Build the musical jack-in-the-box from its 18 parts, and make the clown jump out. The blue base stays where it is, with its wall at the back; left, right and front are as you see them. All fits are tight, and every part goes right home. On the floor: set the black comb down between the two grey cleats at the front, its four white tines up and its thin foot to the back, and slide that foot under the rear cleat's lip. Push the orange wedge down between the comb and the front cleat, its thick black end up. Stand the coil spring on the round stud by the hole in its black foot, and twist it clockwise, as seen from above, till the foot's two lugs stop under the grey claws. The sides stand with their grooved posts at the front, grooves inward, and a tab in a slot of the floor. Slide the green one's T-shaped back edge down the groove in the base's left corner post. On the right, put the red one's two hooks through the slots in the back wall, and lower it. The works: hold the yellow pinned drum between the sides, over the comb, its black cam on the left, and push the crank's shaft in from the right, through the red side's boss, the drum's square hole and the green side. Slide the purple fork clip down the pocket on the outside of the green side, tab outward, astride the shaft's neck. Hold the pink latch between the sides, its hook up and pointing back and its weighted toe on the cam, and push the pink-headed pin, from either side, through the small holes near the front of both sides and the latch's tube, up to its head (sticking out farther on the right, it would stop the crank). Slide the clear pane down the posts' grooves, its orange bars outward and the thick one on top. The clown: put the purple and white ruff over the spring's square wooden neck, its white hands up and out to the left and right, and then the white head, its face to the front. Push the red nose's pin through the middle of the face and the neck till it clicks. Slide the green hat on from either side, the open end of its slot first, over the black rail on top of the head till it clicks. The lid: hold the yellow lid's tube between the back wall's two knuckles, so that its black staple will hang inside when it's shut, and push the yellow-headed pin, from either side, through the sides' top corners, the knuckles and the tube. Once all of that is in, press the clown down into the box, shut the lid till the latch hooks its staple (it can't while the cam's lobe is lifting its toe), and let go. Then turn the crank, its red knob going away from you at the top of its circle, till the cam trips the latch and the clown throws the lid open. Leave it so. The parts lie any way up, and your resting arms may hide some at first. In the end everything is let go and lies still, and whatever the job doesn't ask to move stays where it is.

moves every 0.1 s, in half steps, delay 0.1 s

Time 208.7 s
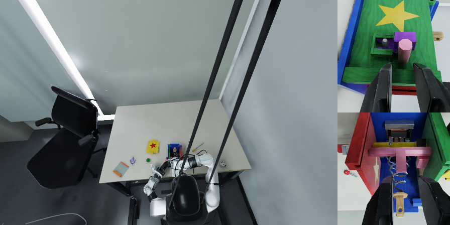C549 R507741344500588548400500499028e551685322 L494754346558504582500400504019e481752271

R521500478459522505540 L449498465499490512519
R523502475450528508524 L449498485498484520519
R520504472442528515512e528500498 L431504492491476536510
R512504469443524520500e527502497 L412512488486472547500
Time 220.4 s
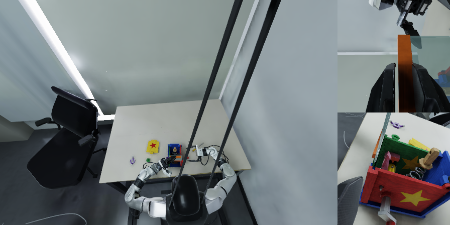C549 R529735352405530502491466594079e585709310 L510722342587500550500600501013e443726284

L502508501
L500510503
L500516503
L500518500
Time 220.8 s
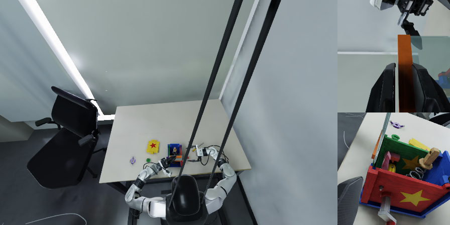C549 R529735352405530502491466594079e585709310 L510722343587498550502600500013e444726284

L500518500
L500518500
L500516500
L500518500
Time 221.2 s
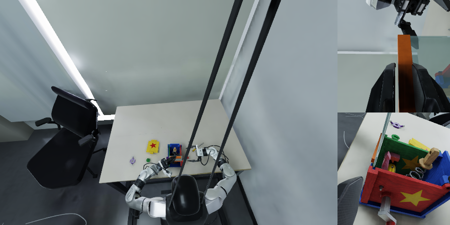C549 R529735352405530502491466594079e585709310 L510724343586498550502600500013e444727284

L500518500
L500518500
L501514498
L501510498
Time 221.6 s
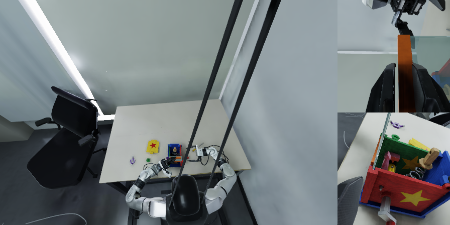C549 R529735352405530502491466594079e585709310 L510725343586498550502600500013e444728283

L501508498
L501508498
L501508498
L501508498
L501506498
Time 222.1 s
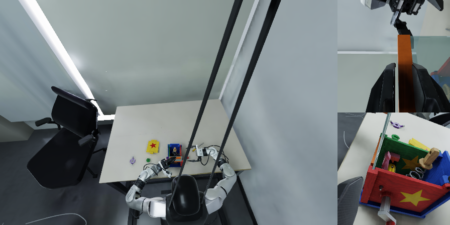C549 R529735352405530502491466594079e585709310 L510726343586499550501600501013e444728283

hold
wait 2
L500508500
L500514500
L500518500
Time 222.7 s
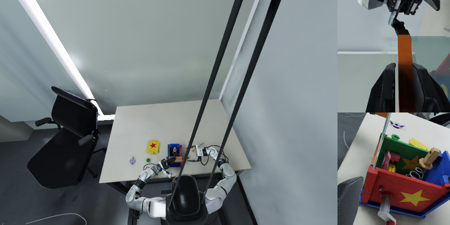C549 R529735352405530502491466594079e585709310 L510727343586499550501600500013e444728283

L500518500
L498532499
L498544499
L498554499
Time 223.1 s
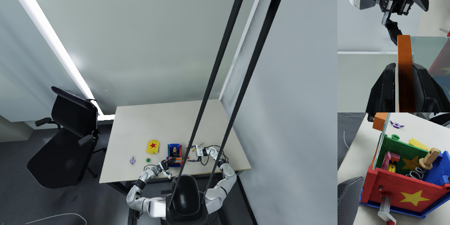C549 R529735352405530502491466594079e585709310 L510732342586499550501600500014e445730283

L500554500
L500540500
L500534497
L500528497
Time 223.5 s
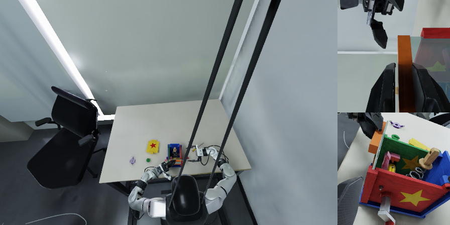C549 R529735352405530502491466594079e585709310 L510740342586499550501600500013e447733282

L500534497
L500528497
L500520497
L500518497
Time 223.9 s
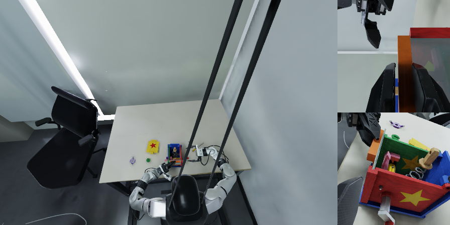C549 R529735352405530502491466594079e585709310 L510744342586498550502600501013e448734282

L500518497
L500522497
L501520498
L500520497496500505500
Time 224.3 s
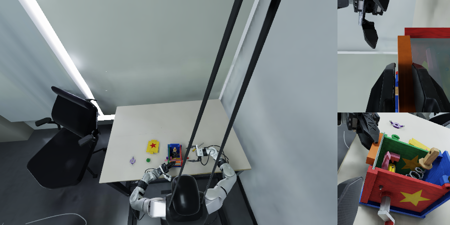C549 R529735352405530502491466594079e585709310 L509746342586498550501600501013e448735282

L501514496
L501508496
L500508497
L500508497
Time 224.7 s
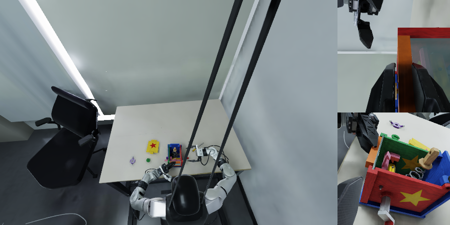C549 R529735352405530502491466594079e585709310 L510747342586499551501600500013e449735282

L501508496
L501508496
L501508496
L500508497
L500506497
L500506497
L500504497
L500504497
L500504497
L500504497
L500504497
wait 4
L500504497
R521502498500508497480 L498500499500500500514
R542502493497516493480 L498498499500500500507
R572506486498526489489 L485496497
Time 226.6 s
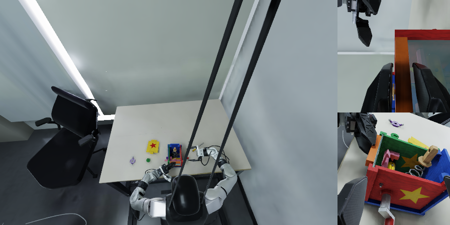C549 R531735352405531505494466594065e586708308 L510748341587500550500600499021e448735282

R589510480496532485500 L474492491
R598516477495536484500 L456492483
R595516478495536484500 L444478482506496495500
R597520479496538485500 L449470495502488487540
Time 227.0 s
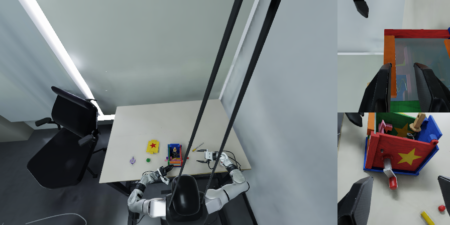C549 R548737349412541524511467594059e594701298 L504751337587504550497600496021e446733279

R600518478496540485500 L459466509498480479540
R604522479496542485500 L451458526490466466526
R606526480496542485500 L436458533485456462506
R606534480497542483500 L430456535481450459500
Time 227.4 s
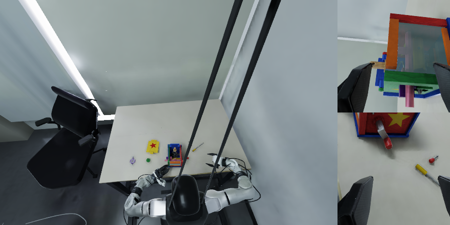C549 R566740345425550543529467590059e596695289 L496750336581500559508599488060e443730273

R609538483496542482500 L427456536481448459500
R610542481496542482500 L426456538481448459500
R613544481496544482500 L424462536479448460500
R615550477495544479500 L425464535479448460500
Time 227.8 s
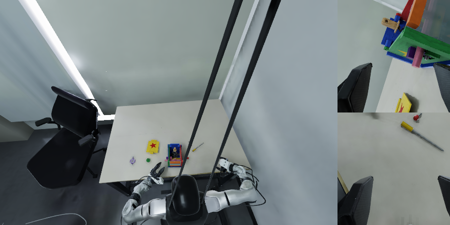C549 R584747342442558558547465581059e597694285 L485747339560497580534591478060e443728265

R612554478495544479500 L425468532479448460500
R590546481496534485500 L424470529478448462500
R572532483497524488500 L423474528478448462500
R549520486497516490500 L425478525477448464500
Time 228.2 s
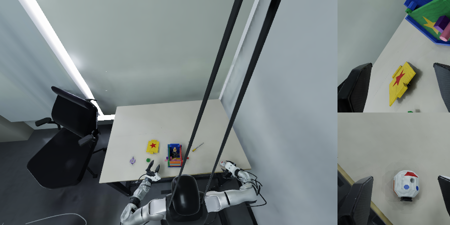C549 R599755340461563568560462570059e597697285 L473745343534501594560577478060e442727260

R539516487497512490500 L425482525477448464500
R527514487495508494500 L428486521475448462500
R519510487496506495500 L427488519475448462500
R517508487495504496500 L429494515474448464500
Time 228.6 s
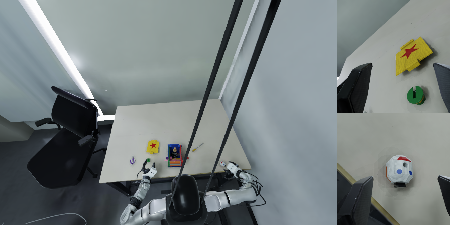C549 R603756340466563570563460567059e598698285 L462744346507513599580559487060e442726259

R514508488495504496500 L431496514474450464500
R512508487495502496500 L432500512473450463500
R512508487495502496500 L433504511473450463500
R510506490 L435510507471450464500
